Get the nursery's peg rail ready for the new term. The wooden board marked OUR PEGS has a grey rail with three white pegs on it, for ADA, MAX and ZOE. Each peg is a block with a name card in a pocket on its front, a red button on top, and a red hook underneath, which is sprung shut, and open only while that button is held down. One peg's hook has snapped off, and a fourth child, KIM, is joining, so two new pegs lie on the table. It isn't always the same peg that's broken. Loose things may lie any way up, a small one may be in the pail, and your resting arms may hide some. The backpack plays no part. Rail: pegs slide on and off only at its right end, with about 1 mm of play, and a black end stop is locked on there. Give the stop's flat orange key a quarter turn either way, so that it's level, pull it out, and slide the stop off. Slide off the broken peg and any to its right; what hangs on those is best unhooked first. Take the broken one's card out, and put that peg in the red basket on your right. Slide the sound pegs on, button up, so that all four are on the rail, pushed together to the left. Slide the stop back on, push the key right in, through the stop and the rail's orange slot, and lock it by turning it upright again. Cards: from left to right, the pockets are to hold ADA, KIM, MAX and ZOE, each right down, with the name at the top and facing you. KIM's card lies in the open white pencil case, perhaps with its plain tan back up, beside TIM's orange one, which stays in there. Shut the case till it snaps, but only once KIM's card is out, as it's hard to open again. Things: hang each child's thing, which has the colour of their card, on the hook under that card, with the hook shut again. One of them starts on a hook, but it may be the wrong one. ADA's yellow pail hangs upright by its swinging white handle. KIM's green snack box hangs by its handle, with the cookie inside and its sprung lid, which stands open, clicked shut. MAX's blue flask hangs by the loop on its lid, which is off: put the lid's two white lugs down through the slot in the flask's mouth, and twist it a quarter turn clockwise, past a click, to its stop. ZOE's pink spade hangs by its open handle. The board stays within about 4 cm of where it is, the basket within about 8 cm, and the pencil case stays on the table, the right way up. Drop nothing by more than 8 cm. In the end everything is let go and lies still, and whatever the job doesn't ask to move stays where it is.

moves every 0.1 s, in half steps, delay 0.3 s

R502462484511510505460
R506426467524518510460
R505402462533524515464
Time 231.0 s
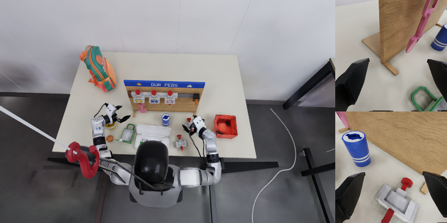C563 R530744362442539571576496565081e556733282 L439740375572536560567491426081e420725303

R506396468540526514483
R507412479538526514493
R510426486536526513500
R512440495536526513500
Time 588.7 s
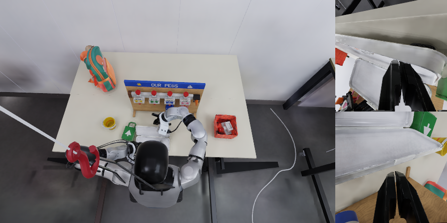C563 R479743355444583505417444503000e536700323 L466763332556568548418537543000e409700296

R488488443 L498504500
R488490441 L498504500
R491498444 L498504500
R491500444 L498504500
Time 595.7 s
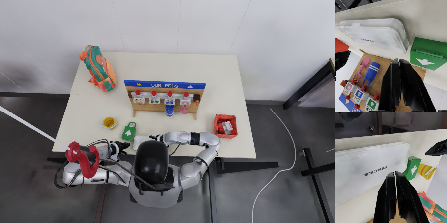C563 R475745325438578506422437500000e551704315 L448748327556568547418538543000e411680278

L484490521505484497540
L468482544509468496540
L456476559512456495540
L454474560512454493540
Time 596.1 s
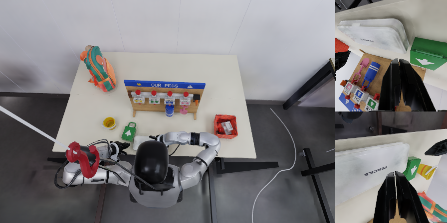C563 R475745325438578506422438501000e551704315 L447748327555568548417537542010e411680278

L448474557510454492527
L447474555510454492512
L442474549510454492500
L441474547510454492500
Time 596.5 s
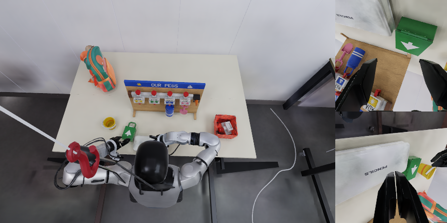C563 R476745325438578506422438501000e551704315 L440744337542563566410538522068e411680277

L436476541510452492500
L434476539508452492500
L434478531508452492500
L433478528506454491500
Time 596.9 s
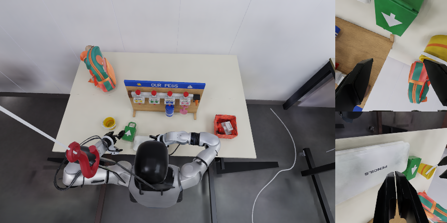C563 R476745325438578506422438501000e551704315 L430740345525557578409541499070e411680277

L431480522506454491500
L429480519506454491500
L431480513507454489500
L430482509505454489500
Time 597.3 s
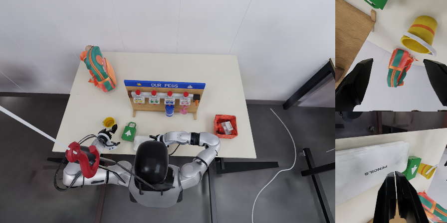C563 R476745325438578506422438501000e551704315 L418737350505554584414545475070e411681277

L431484503503454486500
L430486501503454486500
L435488498504454484500
L437490494504454483500
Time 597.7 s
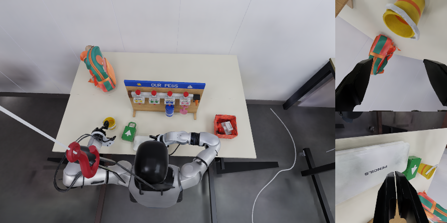C563 R476745325438578506422438501000e551704315 L408735351488553584425550457070e411681277

L444492492505458481500
L447494491505458479500
L451496490506460477500
L453496490508460475500
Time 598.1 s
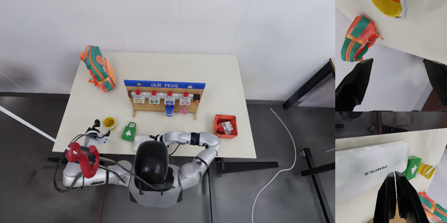C563 R476745325438578506422438501000e551704315 L396734350468554578447558438070e411681276

L459496492509462473500
L462494495511464472500
L467490500516466471500
L468488502520468472500
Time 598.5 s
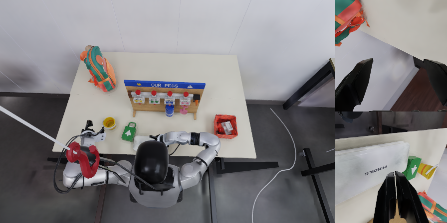C563 R476745325438578506422438501000e551704315 L388733347458557571472566430070e410682276

L469482509523470473500
L469478515525472473500
L473472526528474472500
L477470535532476473500
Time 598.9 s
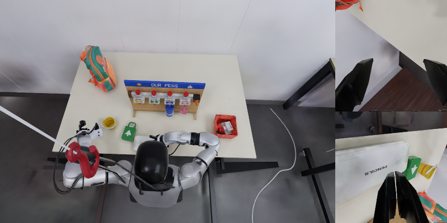C563 R476745325438578506422438501000e551704315 L383733347455558568495574433070e410683276

L477464544533474475500
L477462550535474478500
L476456554535472478500
L476450556534470480500
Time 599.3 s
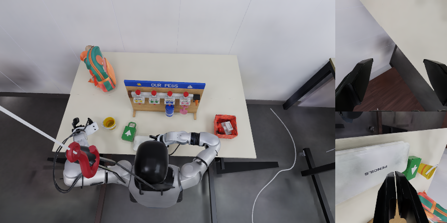C563 R476745325438578506422438501000e551704315 L378729350453555569518582446070e409684278

L485452560533468477500
L488456557529466476500
L500466556523464475500
L506474551520462472500
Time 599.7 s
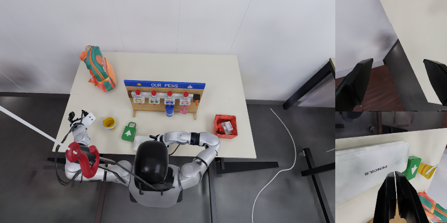C563 R476745325438578506422438501000e551704315 L374724360447550569539586467070e409686286

L527492546512466468500
L536504536506466467500
L553516528501472465500
L566524525497476464500
